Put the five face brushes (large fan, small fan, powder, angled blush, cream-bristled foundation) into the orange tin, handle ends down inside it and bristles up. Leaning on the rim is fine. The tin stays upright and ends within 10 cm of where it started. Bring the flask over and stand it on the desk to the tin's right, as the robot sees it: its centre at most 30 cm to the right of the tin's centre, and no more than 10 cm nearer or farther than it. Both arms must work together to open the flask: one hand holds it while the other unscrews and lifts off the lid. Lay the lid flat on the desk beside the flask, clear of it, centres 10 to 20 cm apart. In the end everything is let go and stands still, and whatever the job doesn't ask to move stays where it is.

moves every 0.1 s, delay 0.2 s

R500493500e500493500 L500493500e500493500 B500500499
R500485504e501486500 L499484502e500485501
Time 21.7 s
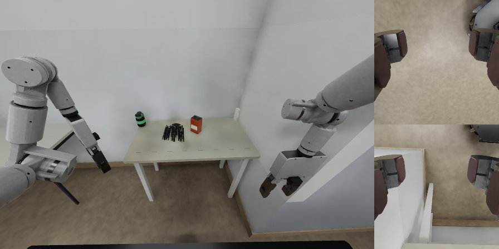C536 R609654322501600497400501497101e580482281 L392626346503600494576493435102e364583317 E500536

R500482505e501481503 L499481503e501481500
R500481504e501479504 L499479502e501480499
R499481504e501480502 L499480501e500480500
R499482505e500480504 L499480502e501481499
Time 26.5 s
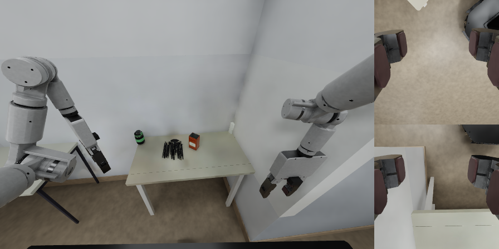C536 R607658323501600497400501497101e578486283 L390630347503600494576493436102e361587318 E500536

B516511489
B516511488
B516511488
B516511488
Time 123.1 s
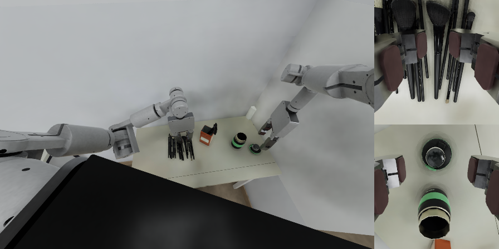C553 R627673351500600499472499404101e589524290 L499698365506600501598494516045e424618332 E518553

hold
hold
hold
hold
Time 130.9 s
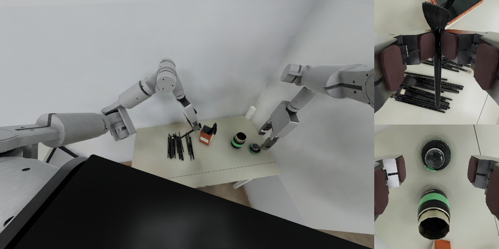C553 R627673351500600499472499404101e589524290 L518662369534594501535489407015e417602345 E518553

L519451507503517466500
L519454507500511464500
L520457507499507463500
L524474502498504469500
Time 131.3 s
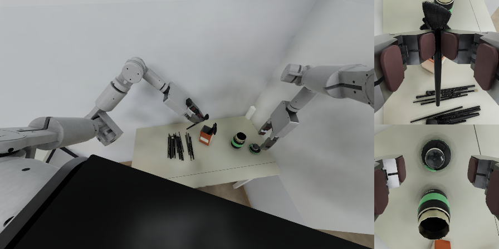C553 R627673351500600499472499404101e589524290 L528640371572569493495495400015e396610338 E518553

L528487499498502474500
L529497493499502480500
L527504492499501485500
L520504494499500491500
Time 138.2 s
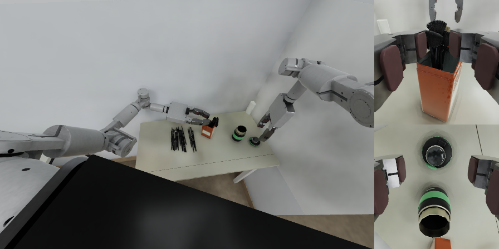C553 R625676364499600499471499404101e596542293 L534665385597519488488501401045e400628324 E518553

L462498494488496513500
L466507488481496520500
L470510482478494524500
L471514482477492526500
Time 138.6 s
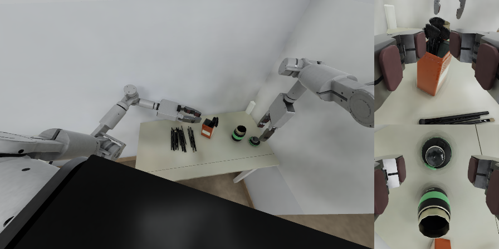C553 R625676364499600499472499404101e596542293 L519662384595530491496483402045e387630319 E518553

L472514481479490526500
L472513483480488527500
L474513479482486527505
L475512478484484528508
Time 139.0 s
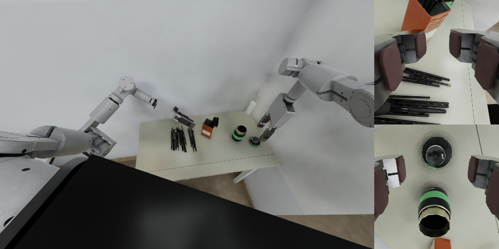C553 R625676364499600499472499404101e596542293 L506669375579560486522451416044e378623325 E518553

L477513474486482528509
L479512473488481527510
L481513468491480527514
L482514467494478528512
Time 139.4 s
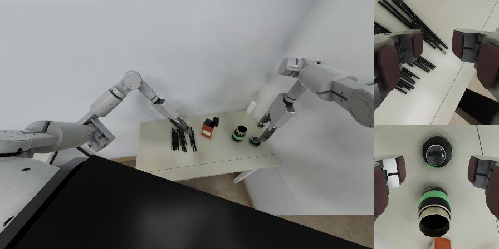C553 R625676364499600499472499404101e596542293 L495675365552584485564450441057e382616333 E518553

L484514465497478527516
L483514465499477526511
L483514465502476525515
L484515465504476524511e563514482
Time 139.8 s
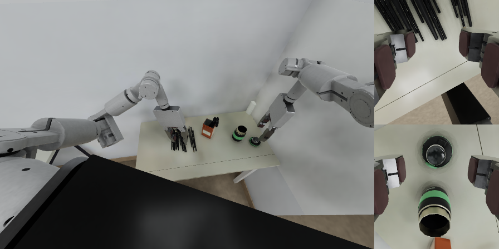C553 R625676364499600499471499404101e596542293 L486682350518598488595480474079e399614338 E518553

L487516470505480520511e555520473
L491518472505484515507
L494521483504490509500
L497524490502496504500e510518478
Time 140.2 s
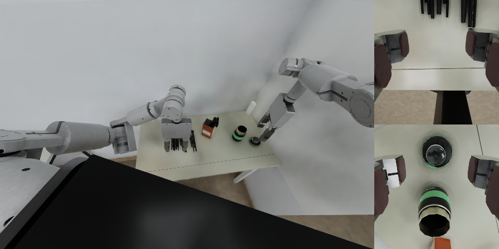C553 R625676364499600499471499404101e596542293 L480688338488599495599512508097e421618332 E518553

L498519496e506518479
L500513495
L500506498
Le502502496
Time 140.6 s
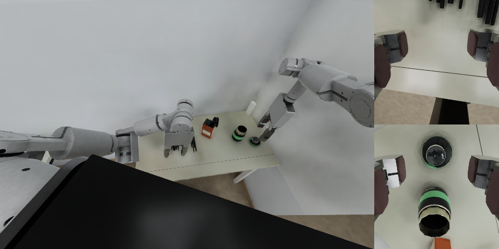C553 R625676364499600499471499404101e596542293 L478697334482598497597519515100e426625325 E518553

hold
hold
hold
hold
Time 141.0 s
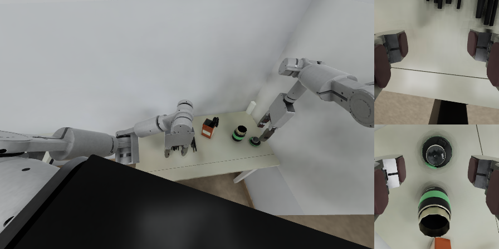C553 R625676364499600499471499404101e596542293 L478698334482598497597518515100e426626323 E518553

L500504500
L501508500
L500509504
L499508509e504505491
L498504514e505504492
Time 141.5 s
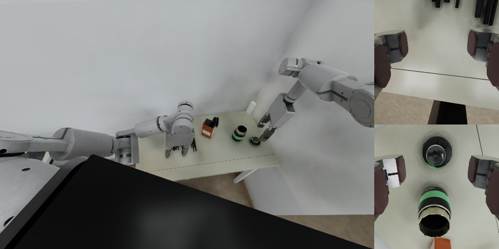C553 R625676364499600499471499404101e596542293 L479700334483598497597518515100e426626323 E518553

L499502513
L497500517
L497499518
L496500519e502496503
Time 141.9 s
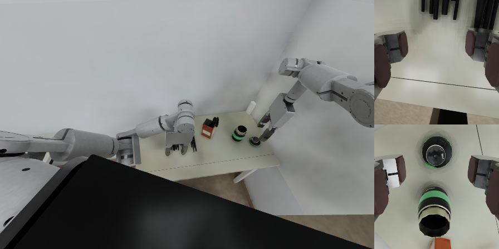C553 R625676364499600499471499404101e596542293 L478701339482598496597518514098e426627322 E518553

L497500519e503497502
L497500517
L497500518
L497499518
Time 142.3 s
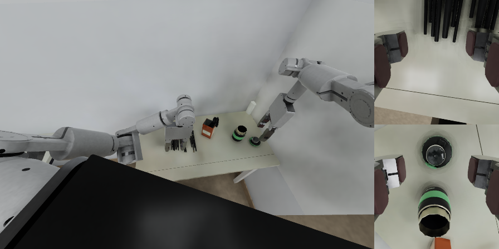C553 R625676364499600499471499404101e596542293 L477701347482598497597518514099e426625324 E518553

L500500500500500500500 B500500500
L500500500500500500500 B500500500
L496502506
L498501499
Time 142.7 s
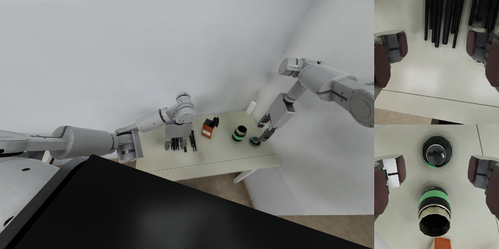C553 R625676364499600499471499404101e596542293 L477701349483598496597518514100e425624326 E518553

hold
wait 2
L500500502
L501501505500500501500
L500501509
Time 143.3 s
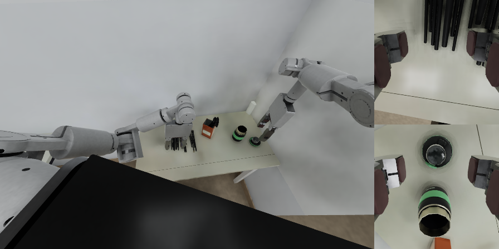C553 R625676364499600499471499404101e596542293 L476702350482598496597518514099e426624326 E518553

L498500513
L498499514
L498499514
L498499514
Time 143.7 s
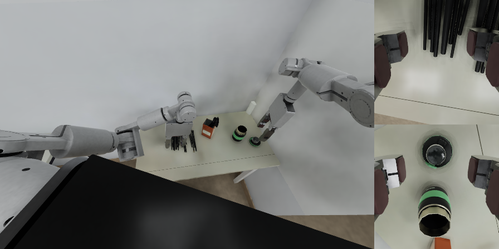C553 R625676364499600499471499404101e596542293 L476702354481598497597519514100e426622327 E518553

L498499514
L498499514
L498499514
L498499513
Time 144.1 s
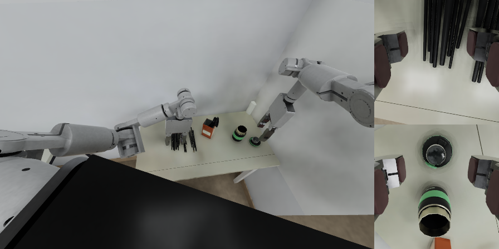C553 R625676364499600499471499404101e596542293 L476702359482598497597519514100e426620330 E518553

L498499510
L499495505
L500491501
L502486504
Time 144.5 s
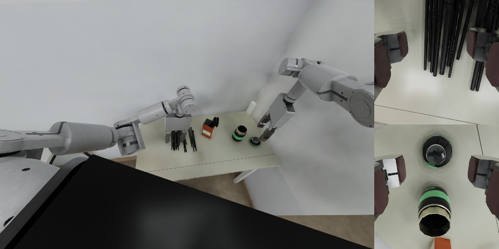C553 R625676364499600499471499404101e596542293 L475702364482598497597519514100e426617332 E518553

L503482509501500498500
L507488528501500495484
L509496544501500494484
L508498556501499494484
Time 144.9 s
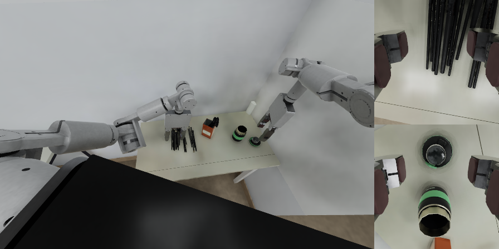C553 R625676364499600499471499404101e596542293 L476697367484599497598517514088e426614334 E518553

L511498560501499492481
L509498557501499492487
L508498552501499494484
L506505535501499496495
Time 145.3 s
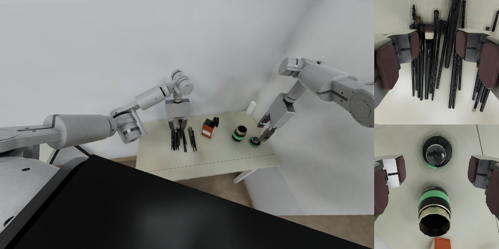C553 R625676364499600499471499404101e596542293 L481696390495600499599505514056e425605341 E518553

L503512521
L501514508
L500510501e498502500
L500506500
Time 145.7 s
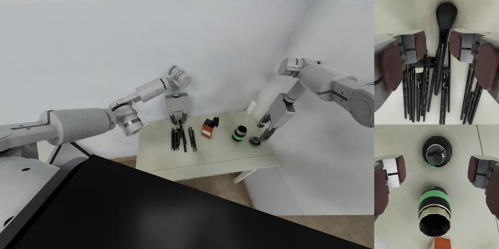C553 R625676364499600499471499404101e596542293 L482700404500600500599500516044e427598344 E518553

hold
hold
hold
hold
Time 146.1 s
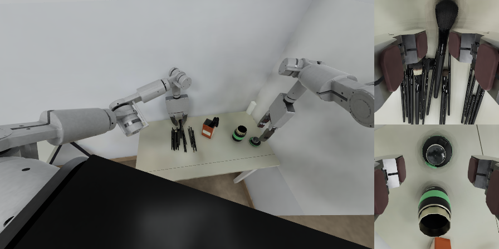C553 R625676364499600499471499404101e596542293 L483702404500600500599500515044e427598344 E518553

hold
hold
hold
hold
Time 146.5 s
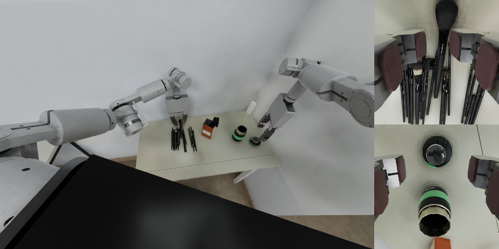C553 R625676364499600499471499404101e596542293 L483702404500600500599500515045e427598344 E518553

hold
hold
hold
hold
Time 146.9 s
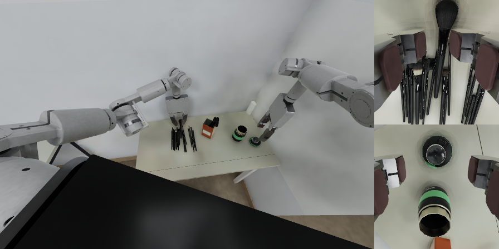C553 R625676364499600499471499404101e596542293 L483702404500600500599500515045e427598344 E518553

hold
hold
hold
hold
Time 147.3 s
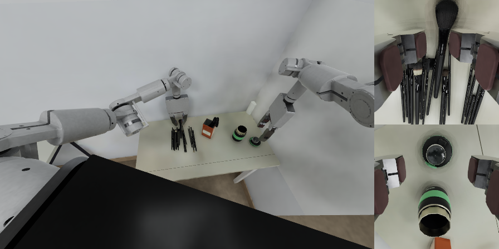C553 R625676364499600499471499404101e596542293 L483702404500600500599500515044e427598344 E518553

hold
hold
hold
hold
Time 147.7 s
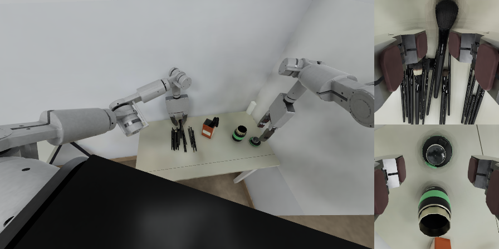C553 R625676364499600499471499404101e596542293 L483702404500600500599500515044e427598344 E518553

hold
hold
hold
hold
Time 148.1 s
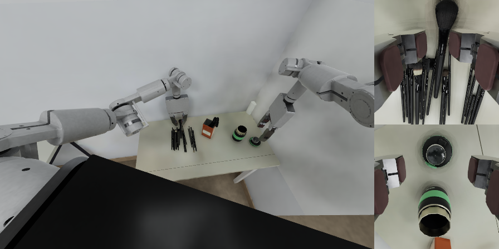C553 R625676364499600499471499404101e596542293 L483702404500600500599500515045e427598344 E518553

hold
hold
hold
hold
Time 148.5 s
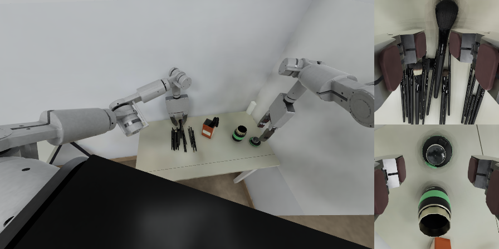C553 R625676364499600499471499404101e596542293 L483702404500600500599500515045e427598344 E518553

hold
hold
hold
hold
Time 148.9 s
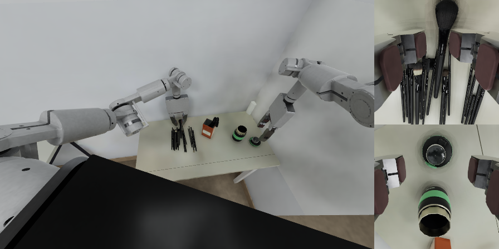C553 R625676364499600499471499404101e596542293 L483702404500600500599500515044e427598344 E518553

hold
hold
hold
hold
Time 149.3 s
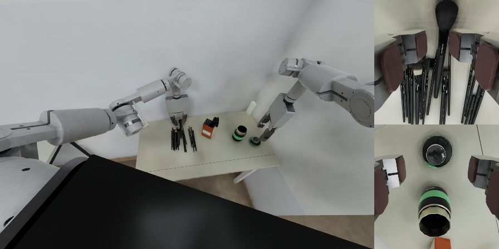C553 R625676364499600499471499404101e596542293 L483702404500600500599500515044e427598344 E518553

hold
hold
hold
hold
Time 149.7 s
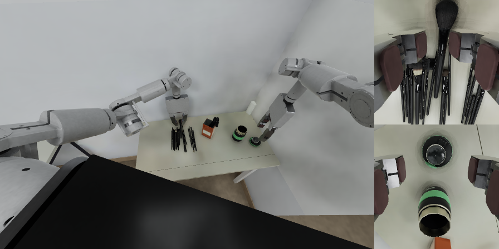C553 R625676364499600499471499404101e596542293 L483702404500600500599500515045e427598344 E518553

hold
hold
hold
hold
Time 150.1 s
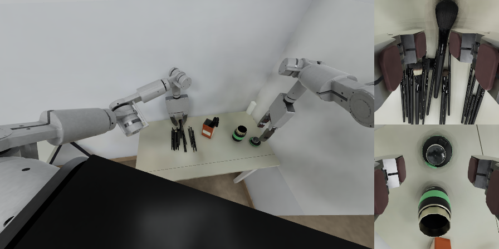C553 R625676364499600499471499404101e596542293 L483702404500600500599500515045e427598344 E518553

hold
hold
hold
hold
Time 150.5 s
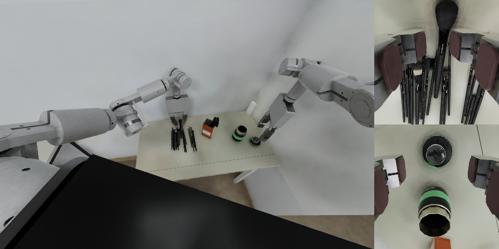C553 R625676364499600499471499404101e596542293 L483702404500600500599500515044e427598344 E518553

hold
hold
hold
hold
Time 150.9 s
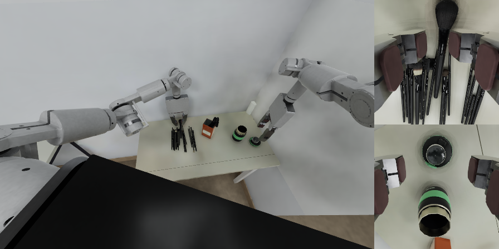C553 R625676364499600499471499404101e596542293 L483702404500600500599500515044e427598344 E518553

hold
hold
hold
hold
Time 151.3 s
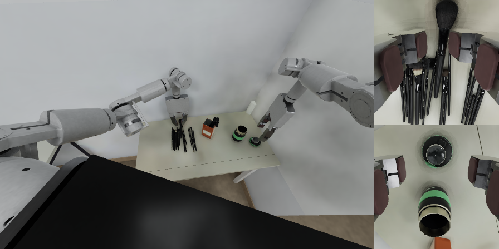C553 R625676364499600499471499404101e596542293 L483702404500600500599500515044e427598344 E518553

L504502502501505496500
L509505505502511493500
L504508504501507496496
L500507501500501499495
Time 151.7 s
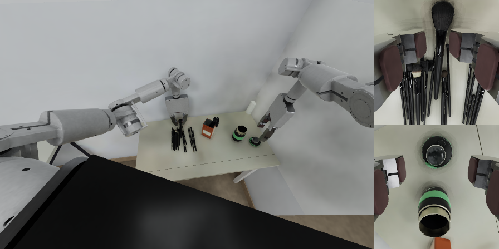C553 R625676364499600499471499404101e596542293 L484702405503600501600497509045e425599344 E518553

L500506500500500500496
L500505500
L500504500500500500496
L500503499500500500493
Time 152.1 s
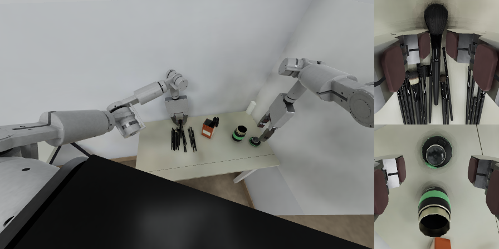C553 R625676364499600499471499404101e596542293 L485705406506600501600494505035e423601344 E518553

L500503499500500500496
L500503500500500500494
L500502500500500500494
L500502500500500500495
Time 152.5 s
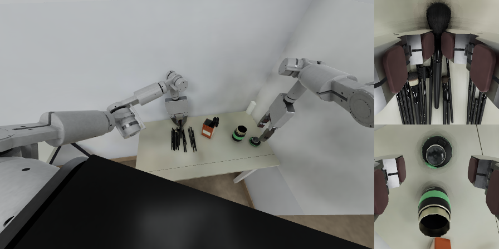C553 R625676364499600499471499404101e596542293 L485706405506600501600494506022e423601344 E518553

hold
hold
hold
hold
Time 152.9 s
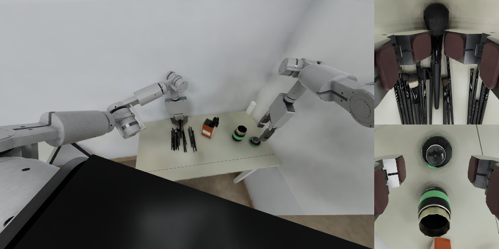C553 R625676364499600499471499404101e596542293 L485707406506600501600494506017e423601343 E518553

hold
hold
hold
L500499500500500500505
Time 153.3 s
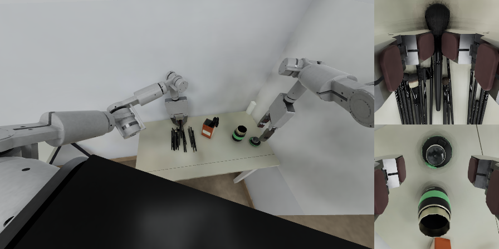C553 R625676364499600499471499404101e596542293 L485707406506600501600494506016e423601343 E518553

hold
hold
hold
hold
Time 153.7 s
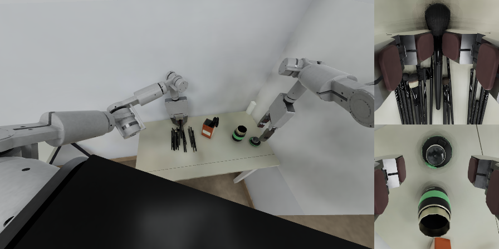C553 R625676364499600499471499404101e596542293 L485707406506600501600494506016e423601343 E518553

hold
L500496500
L500492500
L500482500
L501474500500501500500
L508472498501511501500
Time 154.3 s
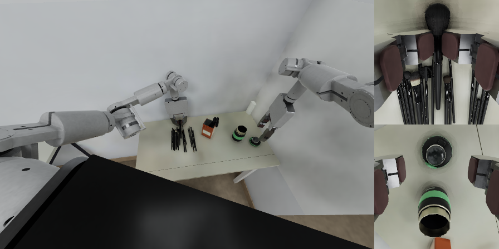C553 R625676364499600499471499404101e596542293 L484705405505600501600495506016e423601344 E518553

L513473496501520502500
L517471494501527502500
L523467491502532502500
L526461489505535496500
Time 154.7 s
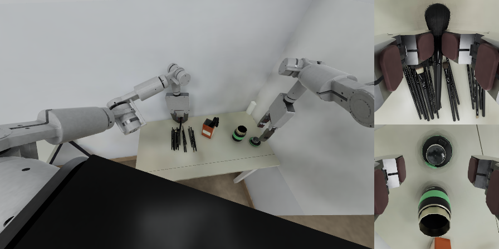C553 R625676364499600499471499404101e596542293 L488694403504600501599496484016e424596346 E518553

L529456488507538490500
L528454489511537485500
L526454488513536482500
L525455486514533480500
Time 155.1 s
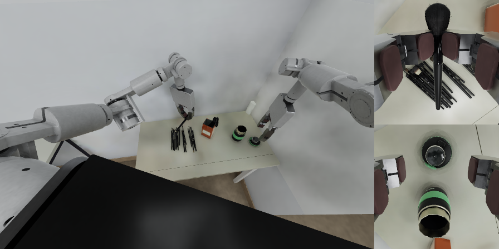C553 R625676364499600499471499404101e596542293 L500676399515599506575493434016e421593348 E518553

L527454486515530479500
L529456485514522476500
L530457485510515472500
L529459483507511470500
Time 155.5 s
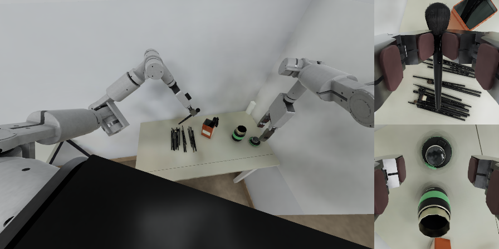C553 R625676364499600499472499404101e596542293 L513657393548587512534494406016e400603345 E518553

L529461484505508470500
L531469483504508471500
L532474485504509473500
L530488487502511478500
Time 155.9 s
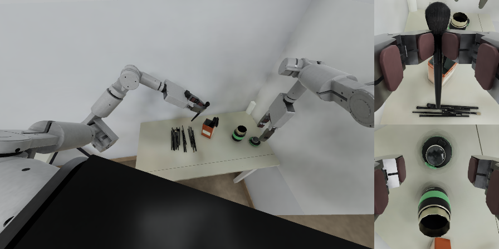C553 R625676364499600499472499404101e596542293 L527638387583555510514496401016e385619331 E518553

L530497490501513482500
L525503493501512487500
L521503496500510490500
L515502498500507494500
